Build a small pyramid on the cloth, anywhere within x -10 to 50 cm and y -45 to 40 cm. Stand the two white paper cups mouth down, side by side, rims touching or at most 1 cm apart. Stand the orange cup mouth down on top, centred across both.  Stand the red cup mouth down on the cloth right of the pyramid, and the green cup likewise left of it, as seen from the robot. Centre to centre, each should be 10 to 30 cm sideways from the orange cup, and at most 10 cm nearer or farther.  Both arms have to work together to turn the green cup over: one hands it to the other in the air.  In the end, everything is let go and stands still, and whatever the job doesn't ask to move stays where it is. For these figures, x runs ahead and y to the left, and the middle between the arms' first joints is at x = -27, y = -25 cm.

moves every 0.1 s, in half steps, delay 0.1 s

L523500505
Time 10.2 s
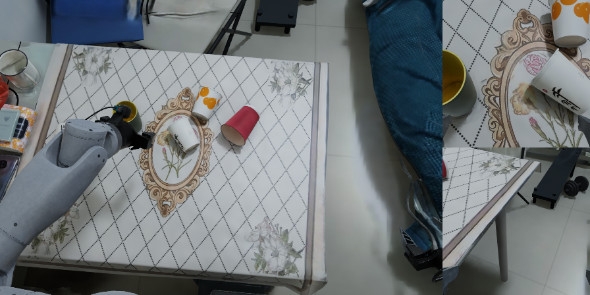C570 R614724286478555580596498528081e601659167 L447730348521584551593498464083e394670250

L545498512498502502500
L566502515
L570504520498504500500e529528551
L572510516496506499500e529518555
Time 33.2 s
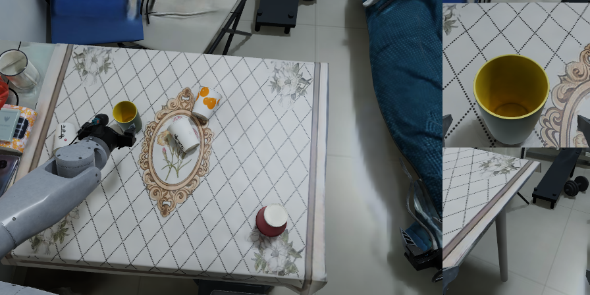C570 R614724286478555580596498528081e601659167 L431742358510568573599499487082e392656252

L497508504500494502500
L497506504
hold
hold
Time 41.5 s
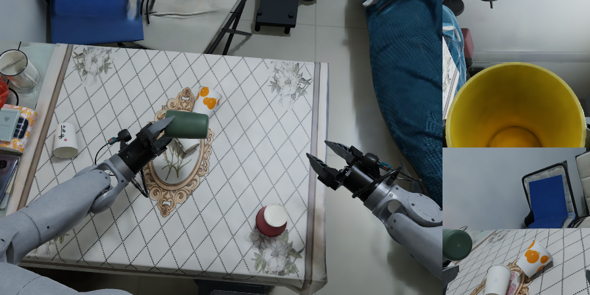C570 R553712330431515571567551554081e628660228 L474721349574500567501400500069e396667259

R343516524478502555500e461594591
R350518515474504555500e449598576
R363518511470508554500e441598560
R374520502467508550500e435594545
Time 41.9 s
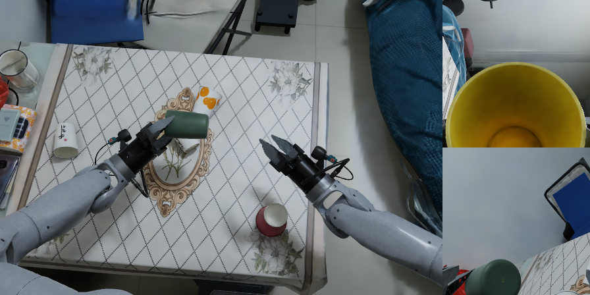C570 R524715337432499574542581540081e620677245 L474721349574500567501400500069e396667259

R385518498467508546500e433586533
R400518496468510542500e432578521
R412518492469510536500e436570511
R427516490473508531500e443558506
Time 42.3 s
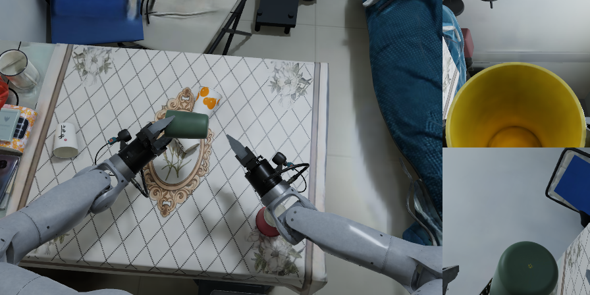C570 R506718338438496579518596519081e609693252 L474721349574500567501400500069e396667259

R441514492478506525500e453544502
R456510494483504518500e466532499
R474504496489502509500e480518499
R490502499e492506499
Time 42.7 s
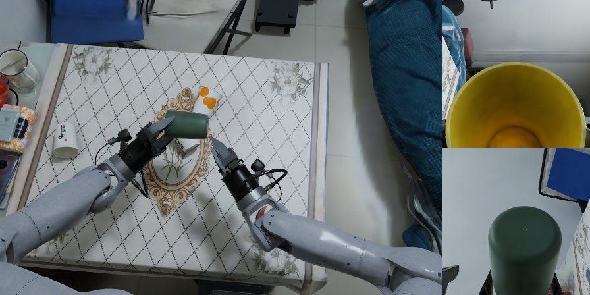C570 R493721336443499582501600502081e599702253 L474721349574500567501400500069e396667259

hold
hold
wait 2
L507500491
L515500482
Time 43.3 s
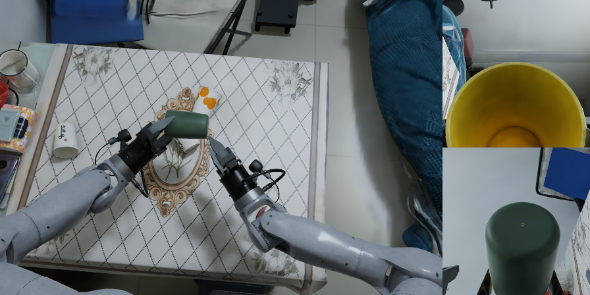C570 R492721336443500582500600500081e598703252 L474721349574500567501400500069e396667259

L513502480
L509504481
L508504483
L508506483
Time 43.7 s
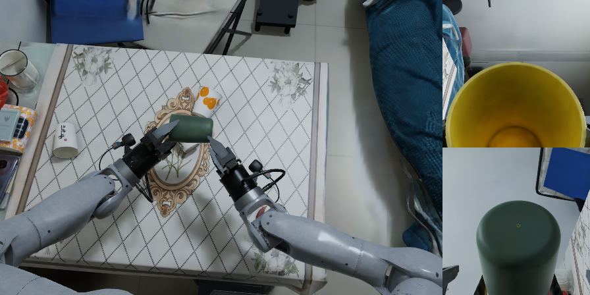C570 R492721336443500582500600500081e598703252 L477721346574499567500400499069e396667258

L506506483
L506504485
L506504487
L503504490
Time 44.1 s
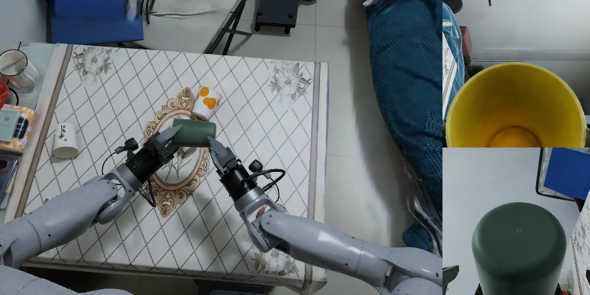C570 R492721336443500582500600500081e598703252 L479721343574499567500400499069e395667258

L503504490
L503504490
L503504490
L503504490
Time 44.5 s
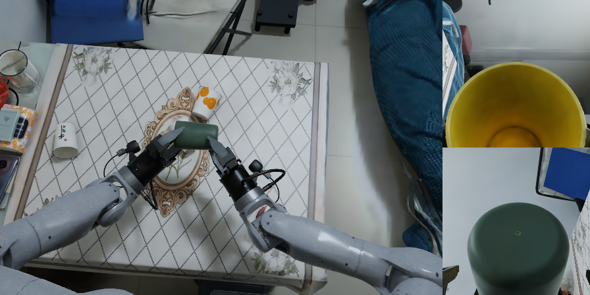C570 R492721336443500582500600500081e598703252 L480721341574499567500400499069e395667257

L503504490
L503506490
L501504490
L501504492
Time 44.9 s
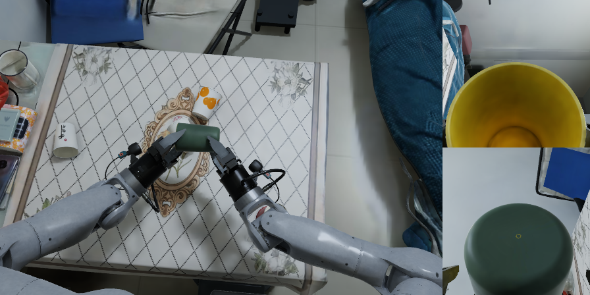C570 R492721336443500582500600500081e598703252 L481721340574499567500400499069e395667257

L501504492
L503504492
L503504490
L503504490
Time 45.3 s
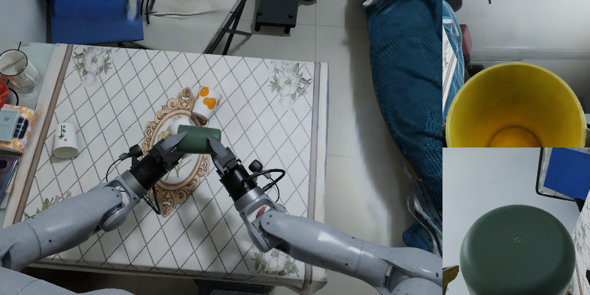C570 R492721336443500582500600500081e598703252 L482721339574499567500400499069e395667257

L503504490
L501504494
R500500500500500500491 L499506496
R500500500500500500491 L498506498
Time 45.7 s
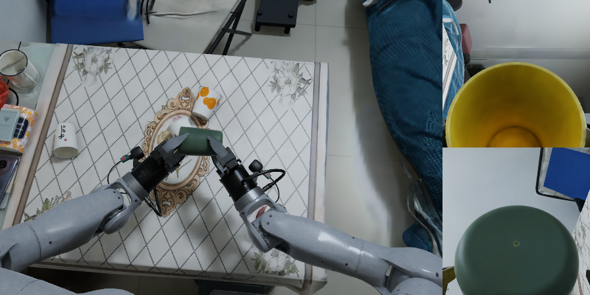C570 R492721336443500582500600500080e598703252 L483721337574500567500400499069e395666256

R500500500500500500482 L498504498
R500500500500500500482
R500500500500500500482
R502502500500500500482
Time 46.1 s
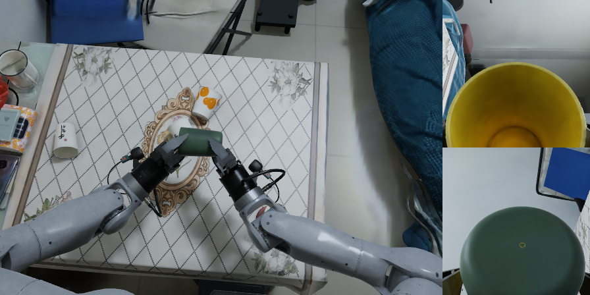C570 R492721336443500582500600500065e598703252 L483721337574500567500400500069e395666256

R502502500500500500491
R502502500500500500491
R502502500500500500491
hold
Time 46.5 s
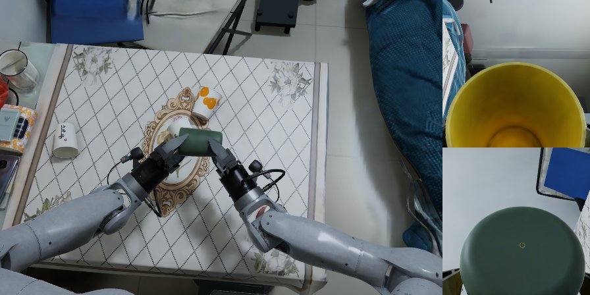C570 R492721336443500582500600500064e598703252 L483721337574500567500400500069e395666256

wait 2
L500500500500500500514
L500500500500500500514
L500500500500500500510
R498496500
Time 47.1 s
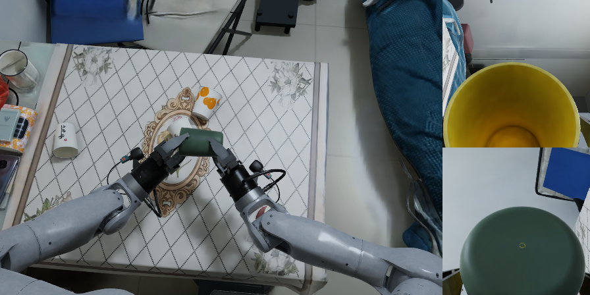C570 R493722336443500582500600500064e598703252 L483721337574500567501400500082e395666256

R498496500
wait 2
L482500485
L464500469
L447502462
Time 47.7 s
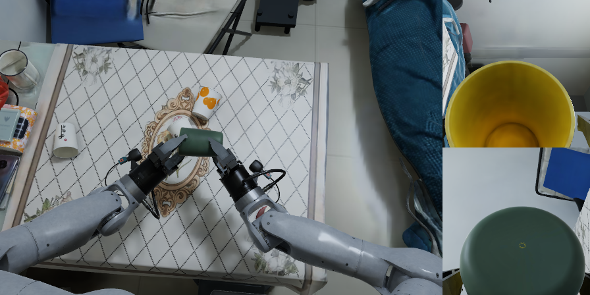C570 R493722336443500582500600500064e598703252 L480721335575500567500400499082e394665254

L443500462497500504500
L437496471498500512500
L434490481502500516500
L430486494501500520500
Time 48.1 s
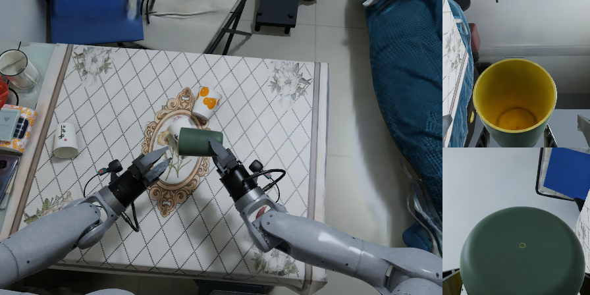C570 R493721336443500582500600500064e598703252 L470721328575503566504400500082e391660247

L431482502501500524500
L434476513505500525500
L437476519505500525500
L440478522502500527500
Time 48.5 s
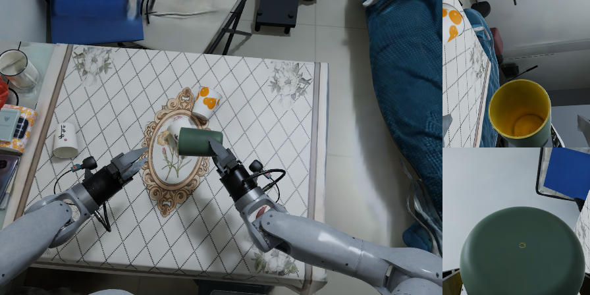C570 R493721336443500582500600500064e598703252 L457719327574516565521402500082e389652237

L444478522503500525500
L452478524503500525500
L456482522503500525500
L465480521505500525500
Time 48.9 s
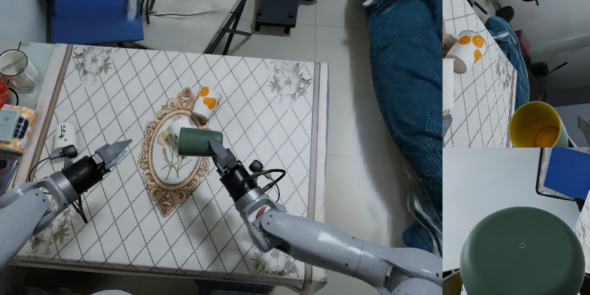C570 R493721336443500582500600500064e598703252 L445715331570531564541409499082e389647230

L467484520503500525500
L473484516503502525500
L475486517503502525500
L480486515503502525500
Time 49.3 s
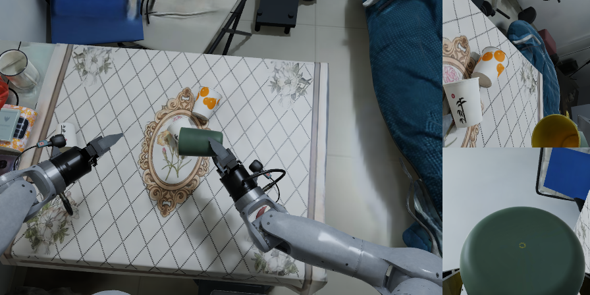C570 R493721336443500582500600500064e598703252 L439714335564543564557418498082e389646227

L482486514503502525500
L493488509502502512500
L493490507502502512500
L489496507501502518500
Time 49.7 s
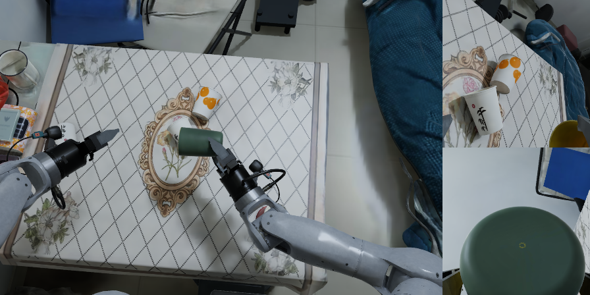C570 R493721336443500582500600500064e598703252 L435712337558551564569427497082e389645226

L495490507502500512500
L495492505502500512500
L493494507502502516500
L495492507500502514500
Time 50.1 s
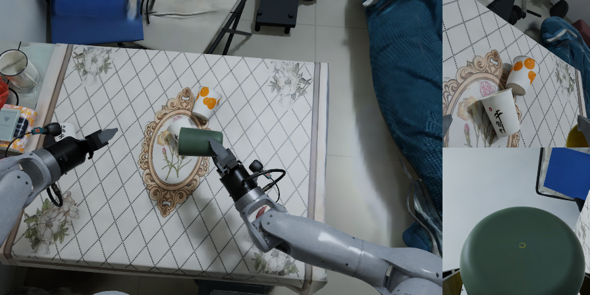C570 R493721336443500582500600500064e598703252 L433712338551557564577436496082e390645226

L495492507501500508500
L495492507501502506500
L497496504
L499496504
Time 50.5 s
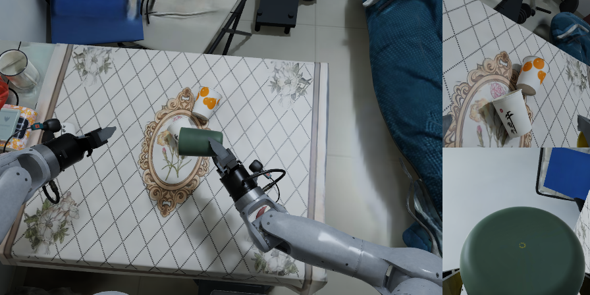C570 R493721336443500582500600500064e598703252 L432711338548561563580441495082e390645226

hold
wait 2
R491502495500496500490e496502501
R464504483501488496490e491504505
R430508466501476490490e482506512
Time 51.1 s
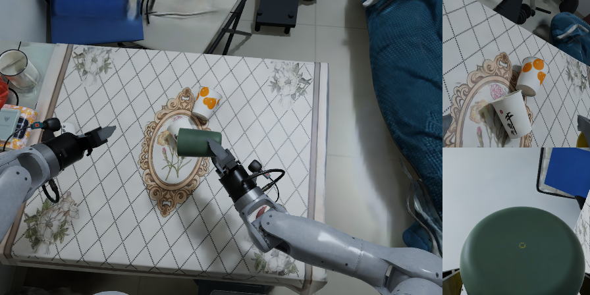C570 R491721335441500581501600500064e598703253 L432711339548561563581441495082e389645226

R401514444502464484490e475508519
R383522425506454475490e468508524
R377530410509448467490e462508529
R383540401514448460490e457506532
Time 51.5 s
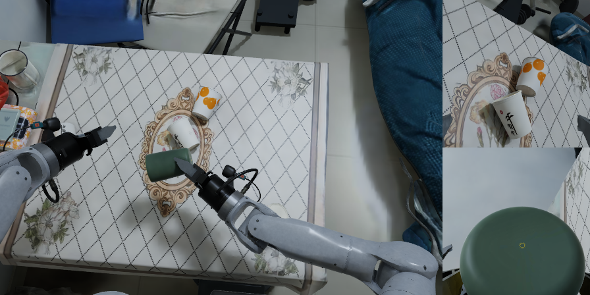C570 R473724324424507565513599505064e593704256 L432710339548561563581441495082e389645226

R395554396519448450490e451506533
R413564401526450443490e447504533
R436566420535454440490e447502533
R459564444541460439490e447498533
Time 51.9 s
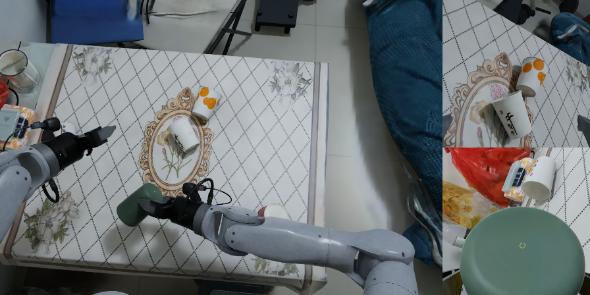C570 R451738302413536533547582534064e583705263 L432710339548561563581441495082e389645226

R479556475547470440490e447496531
R492542499550476444490e450494527
R500524516551482451490e454492524
R504510527549488456490e459492520
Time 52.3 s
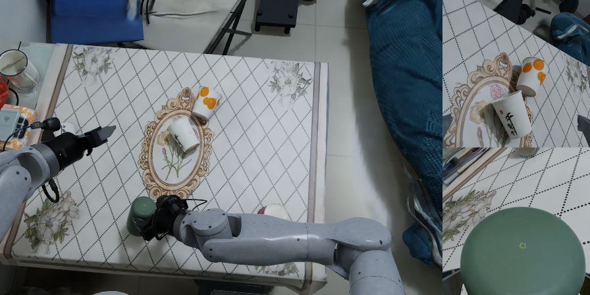C570 R448749299428561534564537567064e573705269 L432710339548561563581441495082e389645226

R504498529541492465490e466494515
R501490524532494476490e474494511
R500494514518496486490e485496506
R499500504507498495490e494498503
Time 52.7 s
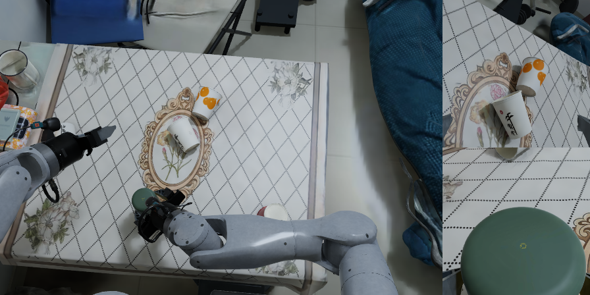C570 R449748305440564548565504576064e567703272 L432710339548561563581441495082e389645226

R502504500
R502504498
R502504498
R502504498
R502504498
R502504498
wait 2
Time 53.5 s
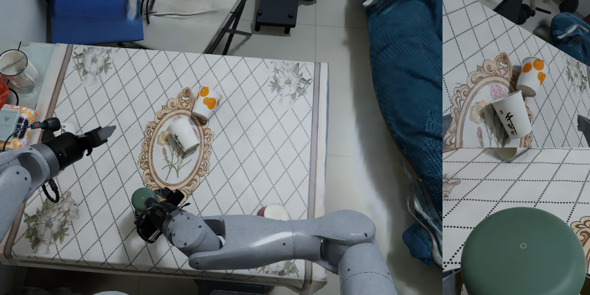C570 R449748305441564549564500577064e566703272 L432710339548561563581441495082e389645226

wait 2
R500506500
R500512500
R500516500
R498514500
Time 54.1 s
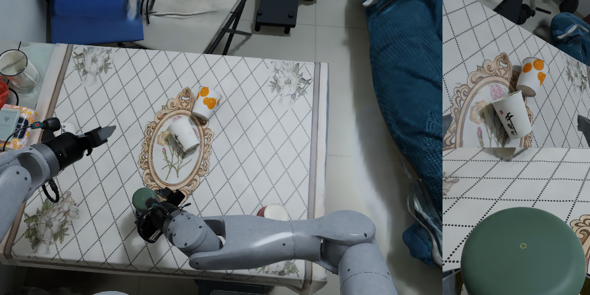C570 R449749305441564550564500577064e566703272 L432710339548561563581441495082e389645226

R498512498
R498510498
R498508498
R498508498
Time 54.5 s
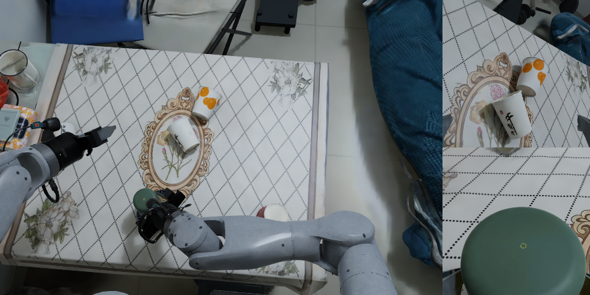C570 R450752305441564550564500576064e566704272 L432710339548561563581441495082e389645226

R498508498
R498510498
R498510498
R498510498
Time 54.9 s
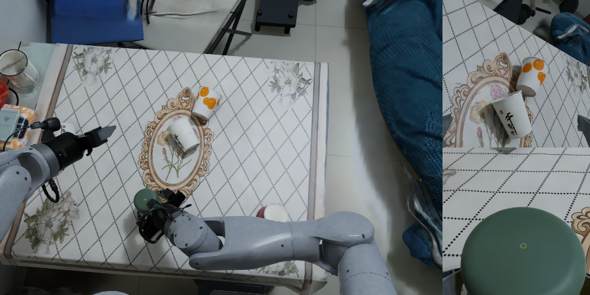C570 R450754305441564550564500576064e566704271 L432710339548561563581441495082e389645226

R498510498
R498510498
R498510498
R498506498
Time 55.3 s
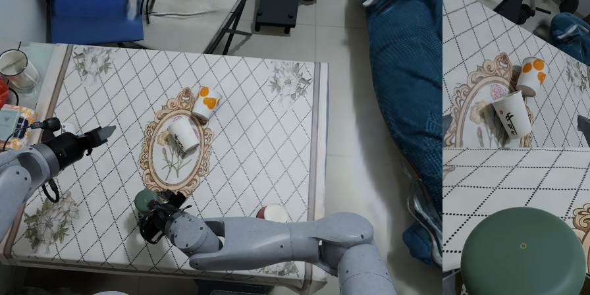C570 R450755305441564550564500576064e566704271 L432710339548561563581441495082e389645226

R498502498498500500520
R496500497498500500520
R498500500500500500513
hold
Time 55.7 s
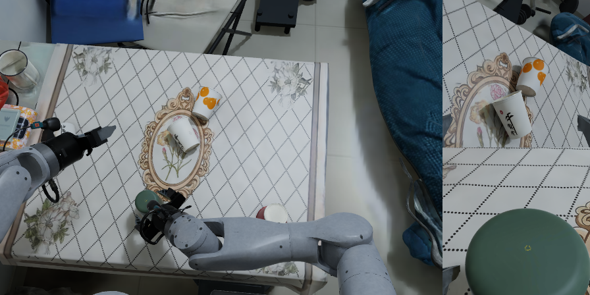C570 R449756305441564549564500577080e565704271 L432710339548561563581441495082e389645226

hold
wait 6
R505478495e506498501
R519426482498502500500e522492503
R528384474e533488507
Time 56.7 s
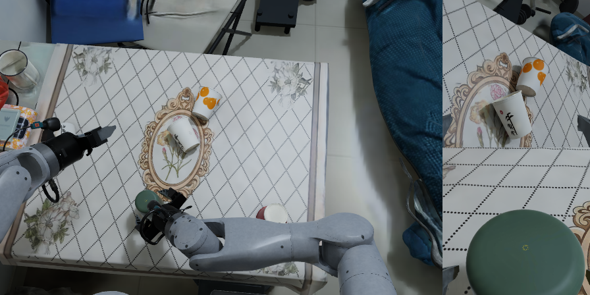C570 R451753304443565549565500576081e566704271 L432710339548561563581441495082e389645226

R523394479503498505500e531488506
R511448491e518494503
R504488499
hold
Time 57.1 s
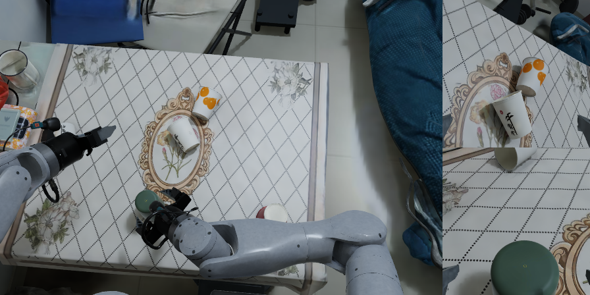C570 R454737301441564550565500576081e571703272 L432710339548561563581441495082e389645226

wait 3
R518502519498506500500e510500497
R563506567494522499500e536498489
R630512625492544501500e570496476
R699516665492562499500e598490461
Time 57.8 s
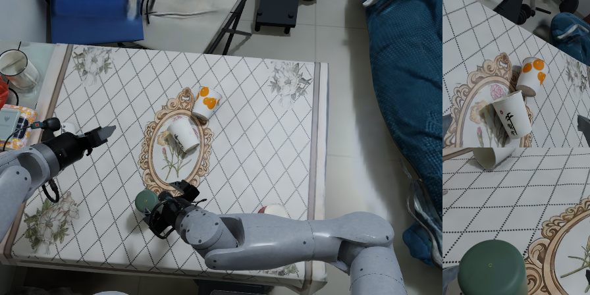C570 R463738310447565554573502569081e577702270 L432710339548561563581441495082e389645226

R758512678494572497500e614480449
R796496665498574498500e620470438
R689496591501544496500e572478460
R688486569503542494500e564474459
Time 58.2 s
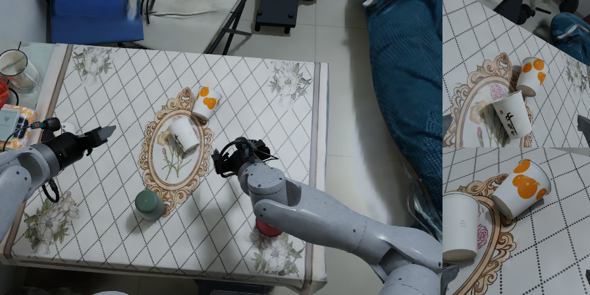C570 R511737342476567570596504529081e597698261 L432710339548561563581441495082e389645226

R723470568505548497500e572466450
R735458563509548493500e572460448
R647474529505530495500e543472466
R559490508500512498500e516488486
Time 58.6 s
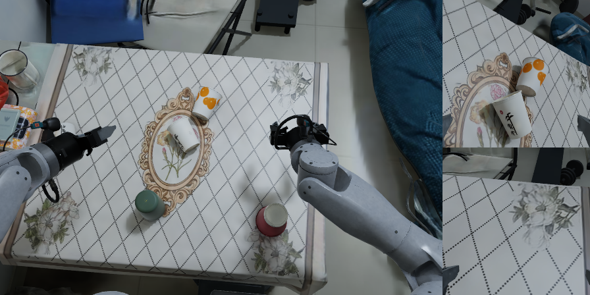C570 R548732354498565576600501502081e608693253 L432710339548561563581441495082e389645226

R512500500
hold
hold
hold
